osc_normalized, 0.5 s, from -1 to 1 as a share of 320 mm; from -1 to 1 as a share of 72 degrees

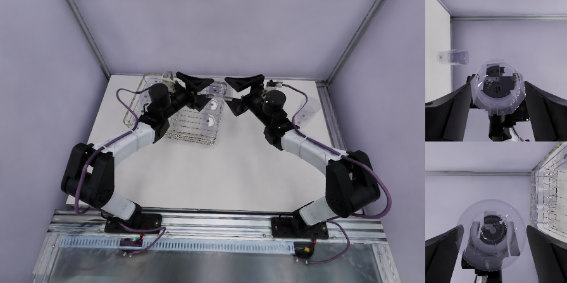R 404 -31 300, 81 58 -1, -2 0 -100, 89. L 400 37 304, 74 -68 -1, 1 0 100, 68. Camera -150 14 889, 50 1 -87, 3 -100 1

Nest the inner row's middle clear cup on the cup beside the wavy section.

[0.002, -0.001, 0.002, 0.001, 0.000, -0.001, -0.52, -0.003, -0.004, 0.002, -0.001, -0.003, -0.009, -0.18]
